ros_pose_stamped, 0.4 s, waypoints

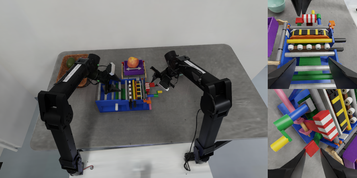R 402 -133 130, 16 48 -86, 51 70 49, 28. L 370 74 176, -3 -74 -68, -100 4 0, 61. Camera -134 23 865, 57 -4 -82, -8 -100 -1
right_pose: {position: {x: 0.4022, y: -0.1325, z: 0.1301}, orientation: {x: 0.279, y: 0.923, z: 0.264, w: 0.009}}
right_gripper: {position: 0.0281}
left_pose: {position: {x: 0.3703, y: 0.0739, z: 0.1763}, orientation: {x: 0.633, y: -0.661, z: 0.278, w: 0.292}}
left_gripper: {position: 0.0606}

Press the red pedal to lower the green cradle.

right_pose: {position: {x: 0.4103, y: -0.1252, z: 0.1272}, orientation: {x: 0.265, y: 0.932, z: 0.241, w: 0.062}}
right_gripper: {position: 0.0285}
left_pose: {position: {x: 0.3701, y: 0.0737, z: 0.1761}, orientation: {x: 0.633, y: -0.661, z: 0.278, w: 0.292}}
left_gripper: {position: 0.0601}
